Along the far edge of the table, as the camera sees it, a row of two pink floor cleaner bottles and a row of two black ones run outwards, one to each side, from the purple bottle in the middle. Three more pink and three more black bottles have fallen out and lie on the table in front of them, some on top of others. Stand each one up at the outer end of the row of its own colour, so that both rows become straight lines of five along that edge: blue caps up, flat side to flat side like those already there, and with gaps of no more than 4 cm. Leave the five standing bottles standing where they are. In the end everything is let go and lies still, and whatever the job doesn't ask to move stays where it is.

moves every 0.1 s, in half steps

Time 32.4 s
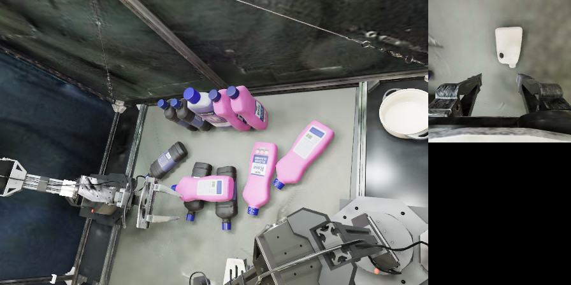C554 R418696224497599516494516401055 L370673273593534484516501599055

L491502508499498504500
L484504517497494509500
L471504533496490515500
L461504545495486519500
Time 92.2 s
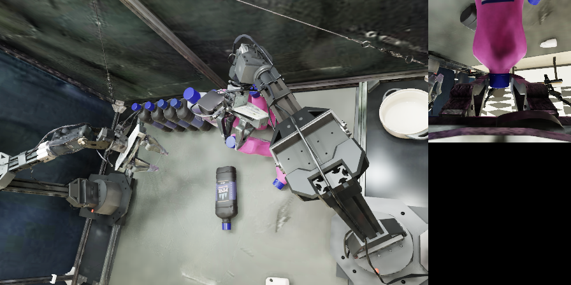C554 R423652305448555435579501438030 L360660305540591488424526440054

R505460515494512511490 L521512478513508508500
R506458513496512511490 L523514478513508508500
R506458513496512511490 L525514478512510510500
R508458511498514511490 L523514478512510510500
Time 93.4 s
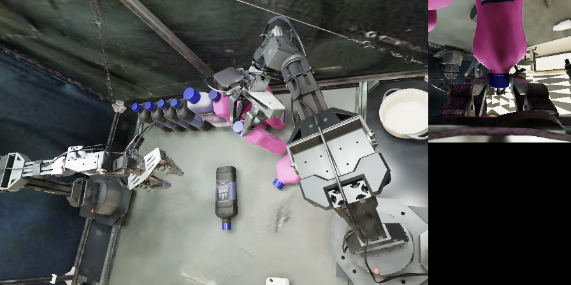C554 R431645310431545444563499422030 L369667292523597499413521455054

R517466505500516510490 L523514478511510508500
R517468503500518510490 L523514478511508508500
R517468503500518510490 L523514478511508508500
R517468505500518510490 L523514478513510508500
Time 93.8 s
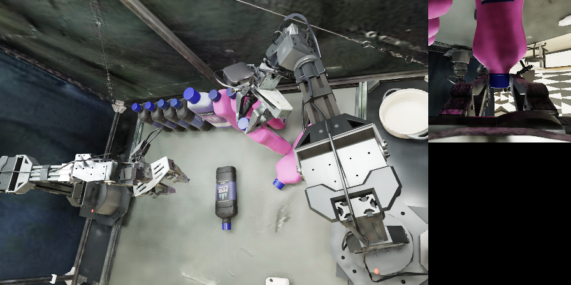C554 R435643311425543450555499417030 L372670288517598504410517460054

R517470505500518510490 L523512478513510506500
R517472505501518508490 L523514478511508506500
R517472505501518508490 L523514478511508506500
R515472508501520508490 L523514478511508506500
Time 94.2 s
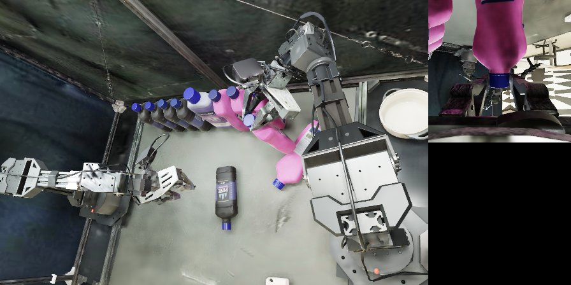C554 R439642312420542457547499412030 L374673283513599508407515465054

R518474509501520508490 L523512478511508506500
R518474509501520508490 L521514478511508506500
R516476510501520508490 L521512478511508504500
R516476512503520508490 L523514480511510504500
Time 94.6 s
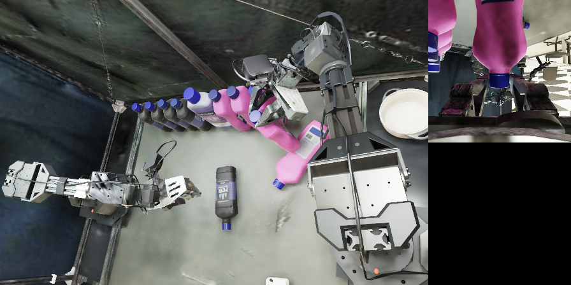C554 R442641314416542466537499407030 L377676279509599512405512470054

R514476514503520508490 L523512478511510504500
R514478514503520506490 L522514476511510506500
R514478514503520506490 L523512478511510504500
R513478518503522508490 L521512478511510504500
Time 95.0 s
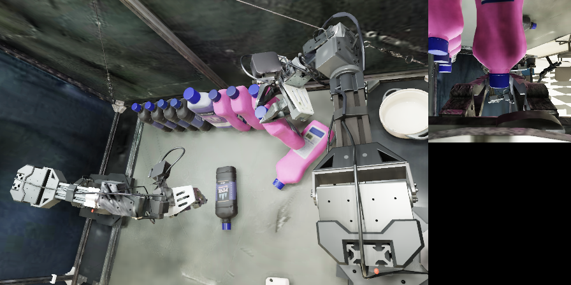C554 R446641316413542475527499404030 L380679275505598517404509475054

R511478520503522508490 L521512478511510504500
R509480521501522508490 L521514478511510504500
R509480521501522506490 L523512478511510502500
R510480523503520506490 L521512478511510502500
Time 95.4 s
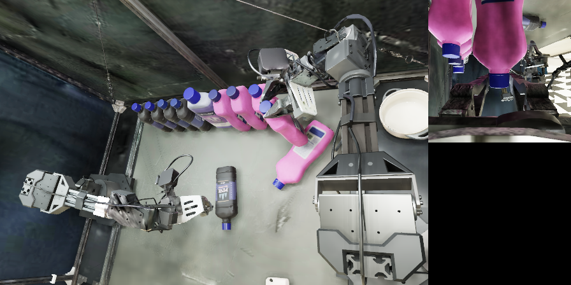C554 R448641319410542486515499401030 L383682271502598521402507479054

R508480527503522508490 L521512478511510502500
R505482530503522508490 L521512478511512504500
R505482530503524508490 L521512478509512503500
R505482530503524508490 L521510480509510503500
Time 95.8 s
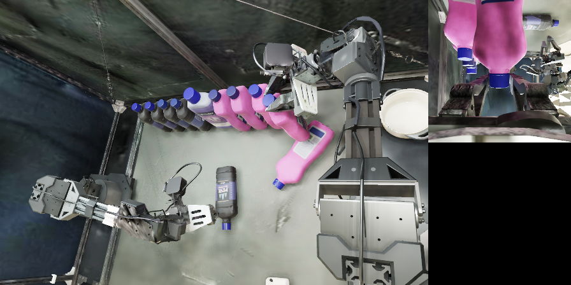C554 R450642323409542497503499400030 L386686267500597525401504485054

R502478522503516508490 L516504487508508501500
R500480522503516508490 L514504488508508499500
R500480524503516506490 L516504485506508499500
R499480529505518505490 L516504483506508501500
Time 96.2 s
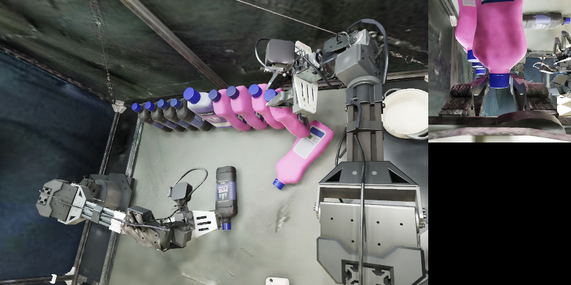C554 R451642326410542505495499400030 L388688265499596527401502488054

R500480526503518508490 L514504486508508501500
R500478524503516508490 L514504486508508499500
R500478522503516508490 L514502488506508499500
R499478518505512507490 L511498492504506497500
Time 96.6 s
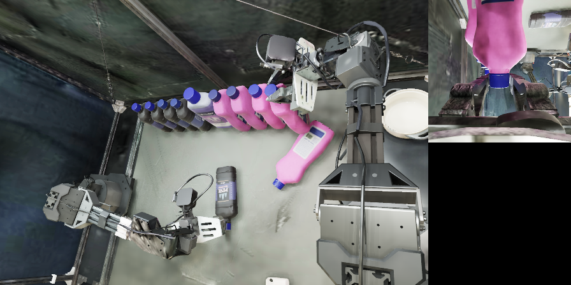C554 R451642330410542512487500401030 L389691262498596529400501491054

R499478516505510507490 L511496494506504497500
R499478518503512506490 L511496494506506497500
R499478518503512506490 L511498492506506499500
R497478517503512508490 L511496492506506497500
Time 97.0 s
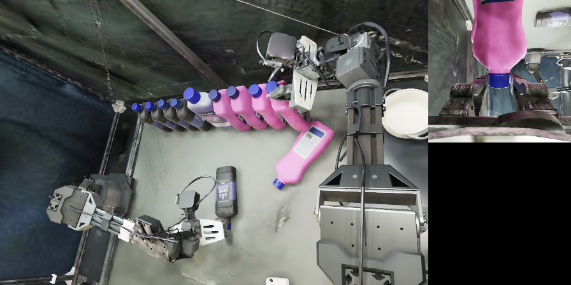C554 R451643332411543517481500402030 L390692261498595531400500493054

R497478517505510507490 L511496492506506497500
R497476517505510507490 L511496492504506497500
R497476517505510507490 L511498492504506497500
R497478517503510508490 L511496494504506497500
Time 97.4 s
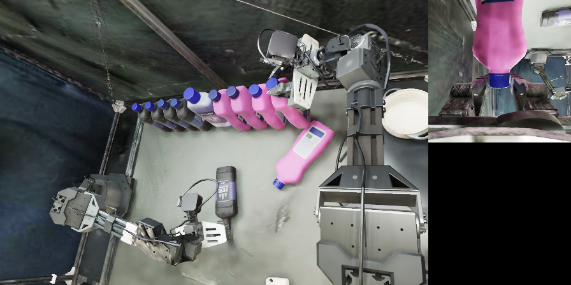C554 R452643334412543521477500403030 L391693260498595532400500495054

R494478515503510508490 L511496492506506497500
R494478515503510508490 L511496490506506497500
R494476515503510506490 L511494490506506497500
R492476511503508506490 L511494492504504497500
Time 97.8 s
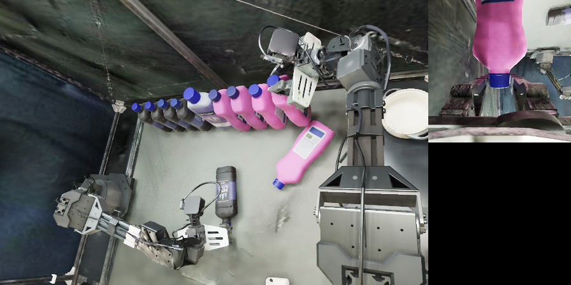C554 R452644337413543526472500404030 L391694259498594533400499496054

R491476510505506505490 L509492494
R491476510505506507490 L510492496504504497500
R491476508505504507490 L508492497504504497500
R491474506505502507490 L506490499504504497500
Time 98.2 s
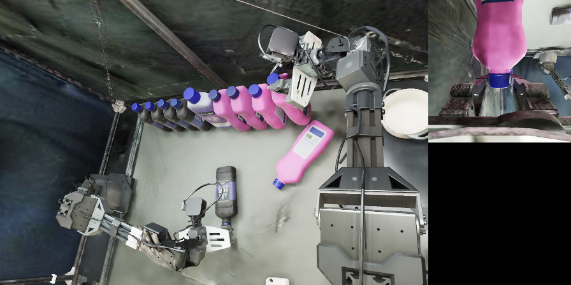C554 R452644338414543528469500405030 L392695258498594533400499497054

R490474504505502507490 L506490499
R490476502503500506490 L506488499
R490476502505500505490 L506488499
R492474503505500507490 L506490499
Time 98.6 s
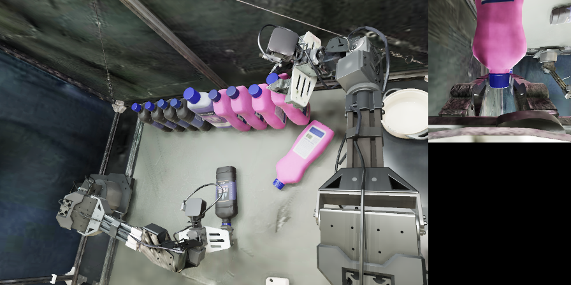C554 R452643338414542528469500405030 L392694258499594534400499498054

R492478503505500505490 L504492499
R496484503 L502494500
R498490502
R501492504
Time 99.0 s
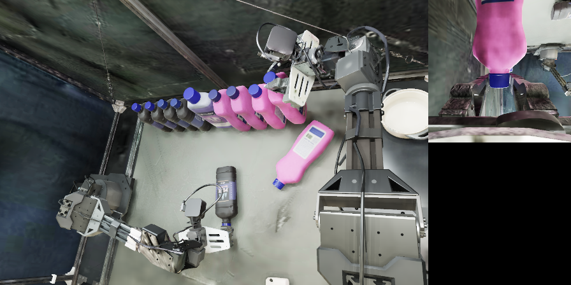C554 R451641338413540528469500405030 L393694258499594535400500498054

R501496504
hold
hold
hold
R500510500501502504490 L501508504
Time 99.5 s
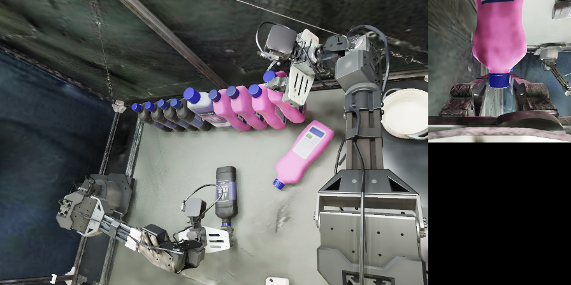C554 R451640338413539529469501405030 L393694258499594535400500498054

R498520500501504506490 L499518506
R500524498499504506490 L499518508
R502530498497504505490 L500516510
R502534498497502505490 L500514512
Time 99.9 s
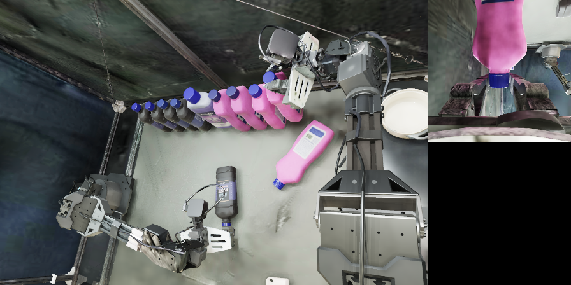C554 R450642338412536531468503405030 L393696258500594534400500500054

R502538500494502503490 L500518512
R502536498494502503490 L498516512
R502534498494502503490 L500516512
R504534499494502501490 L498516514
